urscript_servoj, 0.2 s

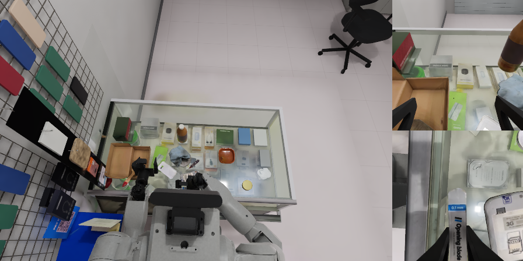R joints -3 -27 43 112 47 -42 79, 331 14 16, -4 34 -94, 100 10 0, 19. L joints -30 4 3 -126 5 26 0, 449 250 147, 93 0 -36, 1 -100 1, 89. Camera 57 -16 1336, 44 0 -90, 5 -100 2
servoj([-0.0464, -0.4698, 0.7588, 1.9598, 0.8224, -0.7286, 1.3745]) # right
rq_move(201) # right
servoj([-0.5263, 0.0670, 0.0486, -2.1937, 0.0870, 0.4604, 0.0067]) # left
rq_move(3) # left

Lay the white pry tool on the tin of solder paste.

servoj([-0.0789, -0.4867, 0.7644, 2.0261, 0.8371, -0.7725, 1.4370]) # right
rq_move(217) # right
